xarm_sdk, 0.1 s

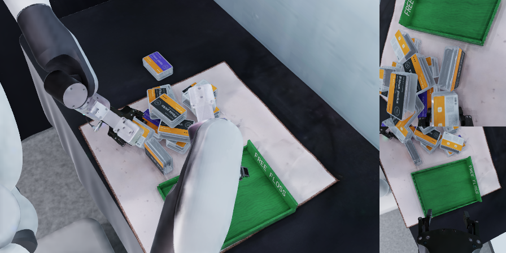R 403 -195 205, 28 29 -91, 92 -34 17, 69. L 345 118 35, 52 -5 -85, -81 -35 -47, 59. Camera 141 -550 932, 30 54 -79, 88 -48 0
right.set_servo_cartesian([403.0, -195.0, 204.6, 169.3, -21.7, 73.5])
right.set_gripper_position(850)
left.set_servo_cartesian([345.1, 117.8, 34.9, -150.9, -12.9, -73.6])
left.set_gripper_position(722)

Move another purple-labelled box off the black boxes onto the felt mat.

right.set_servo_cartesian([403.0, -195.0, 204.6, 169.2, -21.7, 73.5])
left.set_servo_cartesian([346.1, 116.7, 35.8, -150.7, -12.9, -73.6])
left.set_gripper_position(216)
